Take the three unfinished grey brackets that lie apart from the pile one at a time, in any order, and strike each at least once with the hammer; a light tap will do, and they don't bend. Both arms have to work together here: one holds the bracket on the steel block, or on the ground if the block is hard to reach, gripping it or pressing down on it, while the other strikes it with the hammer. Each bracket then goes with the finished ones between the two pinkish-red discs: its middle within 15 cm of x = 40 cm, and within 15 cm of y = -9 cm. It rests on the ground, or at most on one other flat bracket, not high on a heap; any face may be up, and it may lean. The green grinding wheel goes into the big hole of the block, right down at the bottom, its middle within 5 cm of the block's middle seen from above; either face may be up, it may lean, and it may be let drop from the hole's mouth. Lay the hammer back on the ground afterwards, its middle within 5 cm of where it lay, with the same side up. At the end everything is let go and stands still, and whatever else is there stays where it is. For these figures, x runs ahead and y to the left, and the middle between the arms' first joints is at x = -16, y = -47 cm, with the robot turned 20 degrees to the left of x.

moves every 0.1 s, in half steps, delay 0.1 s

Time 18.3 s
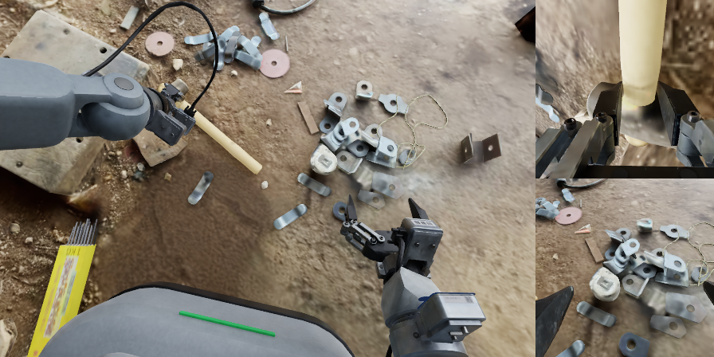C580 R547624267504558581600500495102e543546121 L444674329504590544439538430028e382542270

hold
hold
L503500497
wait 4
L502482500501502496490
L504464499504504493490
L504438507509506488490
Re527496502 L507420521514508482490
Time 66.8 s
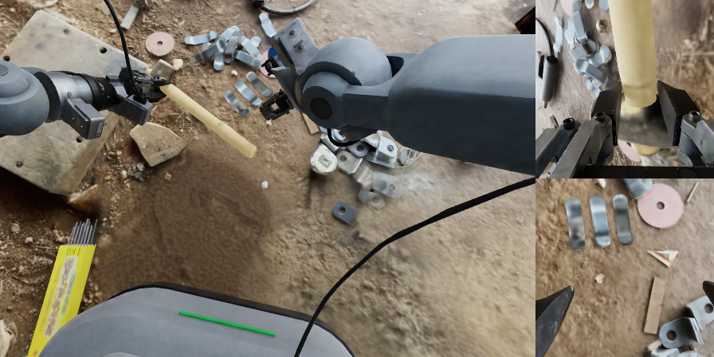C580 R508642323484589543579485559101e586523255 L444654329547577543451563440029e362546237

R504500501 L513516511483500523490
L509518512483500525490
Re493482512 L508522515483500525490
Re491478514 L504530516485500522490
L504538516487498522490
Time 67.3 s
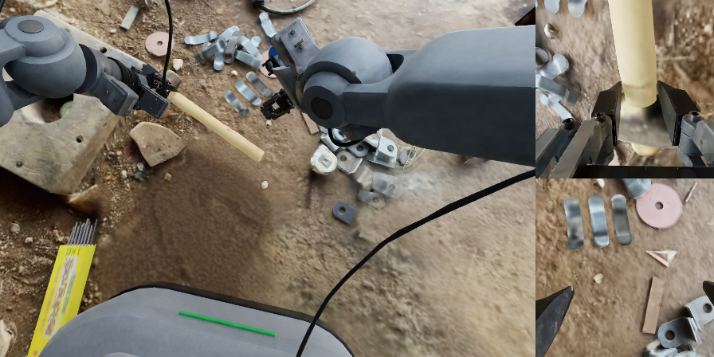C580 R509642323485589544579485559101e585520257 L445661328527593526439537429029e371551247

L499546515490498517490e554532530
L499548515493500512490
L497538513497500507490
Re492486510 L495526514
Re493484512 L497516513
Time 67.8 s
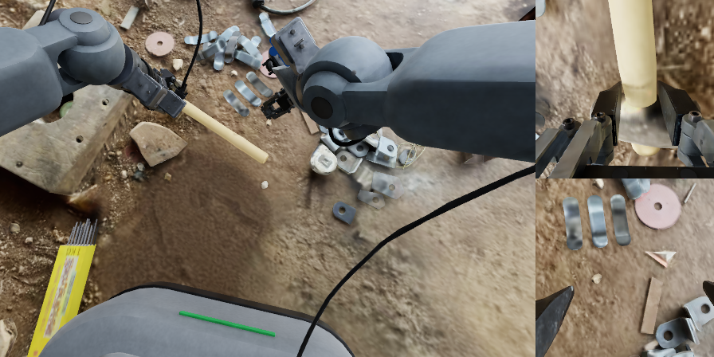C580 R509642323485589544579485559101e584518258 L445672328515597517437523426029e382557253

L500512510
L500508510504500499517
L500506508504502501518
L500504508502502501515
L496506501502500500505
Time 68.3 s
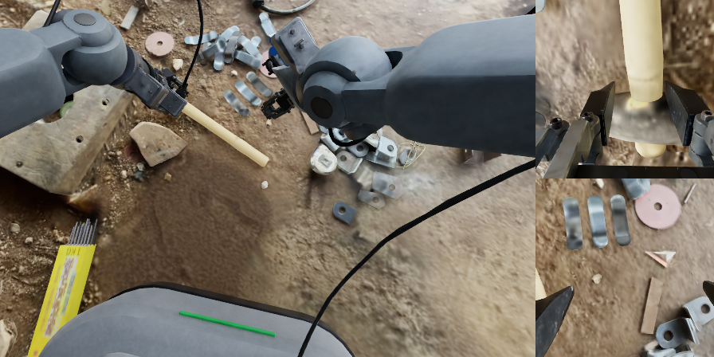C580 R509641323485589544579484559101e584517259 L446672330516597518437524426043e383558254

L496508499
L495510497
L495510497
L493492496499502502500
L490476492497502505500
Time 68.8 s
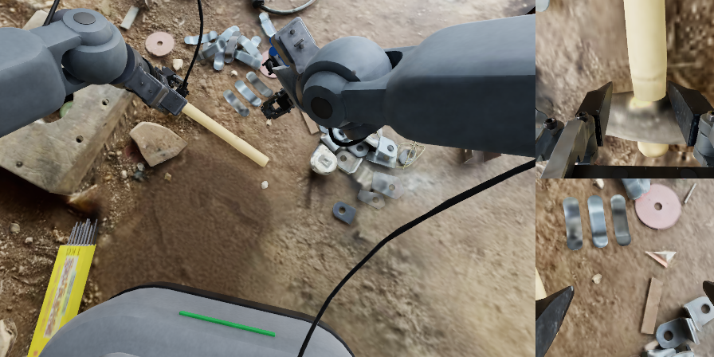C580 R509641323485589544579484559101e583517259 L446672329516597517437523426045e382557254

L490450494497502505500
L492442494497502505500
Re494490508 L495460497
Re494488508 L497470497499500502500
L491474490497500505500
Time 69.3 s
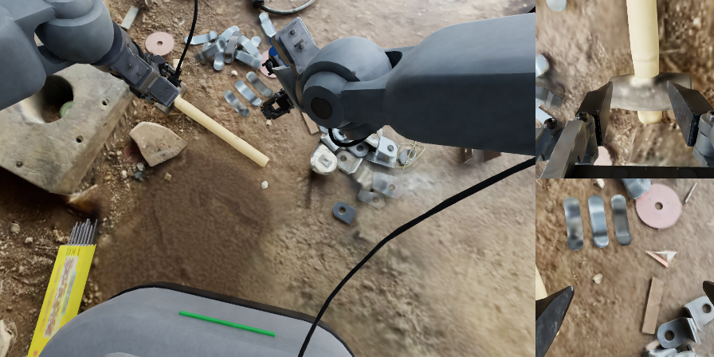C580 R509642323485589544579484559101e583516260 L444660328513598514436519426045e379553255

L494470499499502504500
L493478497
L493488497
L491492498499500502540
L495494497499500502540
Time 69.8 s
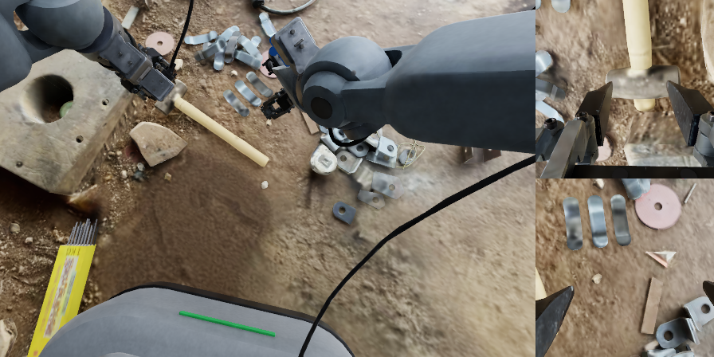C580 R509641323485589544579484559101e583515260 L443653327511599511435515425055e377551255

L496492501500500502536
L493494497500500502517
L491494498499500502506
L494496499
Re495492505 L496500501
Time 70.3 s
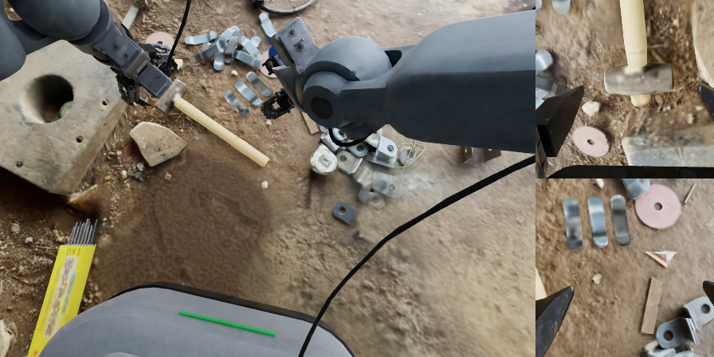C580 R509641323485589544579484559101e583515260 L443650327510599510435514425090e376550256

Re495492505 L494506499
L494510499
L494510499
L494510499
L494510499
L494510499
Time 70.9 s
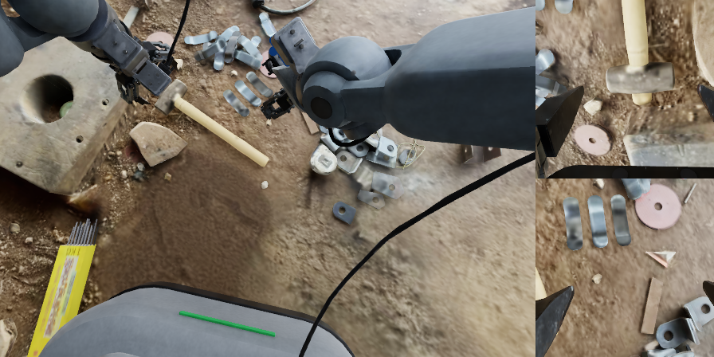C580 R509641323485589544579484559101e582514261 L443649327510599510435514425090e376550256

L493508497
L495506497
L498504499
hold
hold
hold
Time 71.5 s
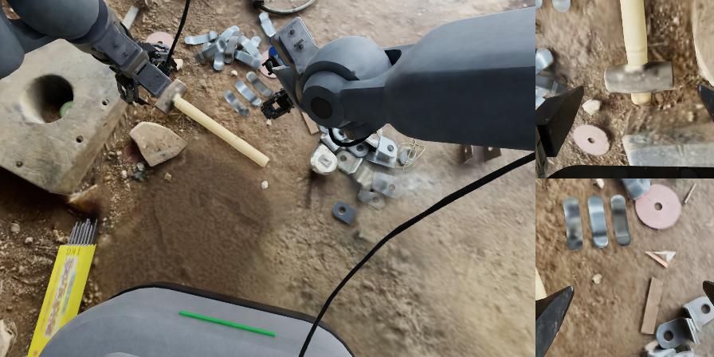C580 R509641323485589544579484559101e582514261 L443650327509599510435514425090e376550256

hold
hold
hold
hold
hold
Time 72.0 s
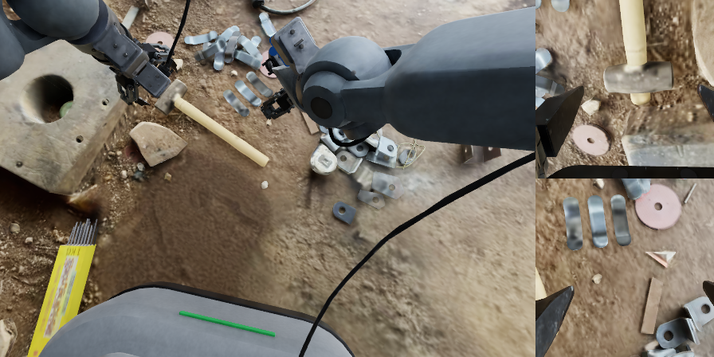C580 R509641323485589544579484559101e582514261 L442650326509599510435514425090e376550256

hold
hold
hold
hold
hold
